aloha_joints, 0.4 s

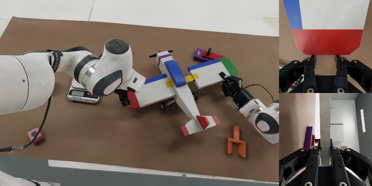R joints 4 14 -16 -151 134 97 104, 559 -333 87, 81 58 -1, 1 0 100, 17. L joints -20 -2 -22 -134 0 134 27, 398 103 67, 0 0 -100, -91 -42 0, 41. Camera -4 8 856, 49 3 -87, 9 -100 2
[-0.343, -0.031, -0.384, -2.345, -0.001, 2.344, 0.469, 0.47, 0.075, 0.236, -0.282, -2.643, 2.339, 1.695, 1.816, 0.19]

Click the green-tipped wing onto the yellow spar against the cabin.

[-0.343, -0.032, -0.383, -2.350, -0.001, 2.347, 0.471, 0.46, 0.073, 0.244, -0.280, -2.635, 2.338, 1.692, 1.818, 0.00]
